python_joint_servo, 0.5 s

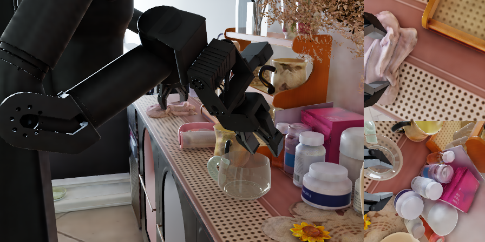R joints 31 -15 7 -153 51 73 61, 296 -240 110, 57 20 -80, 52 -84 16, 47. L joints 64 77 30 -127 9 51 -44, 241 456 28, 3 -1 -100, -89 -46 -2, 79. Camera 1 -900 363, 19 94 -27, 98 -20 -1
right.servo_j([0.533, -0.263, 0.118, -2.674, 0.896, 1.267, 1.070])
right.gripper.move(0.047)
left.servo_j([1.116, 1.348, 0.516, -2.208, 0.161, 0.894, -0.773])
left.gripper.move(0.079)

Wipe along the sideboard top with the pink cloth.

left.servo_j([0.954, 1.436, 0.332, -2.314, 0.395, 0.990, -0.569])
left.gripper.move(0.078)
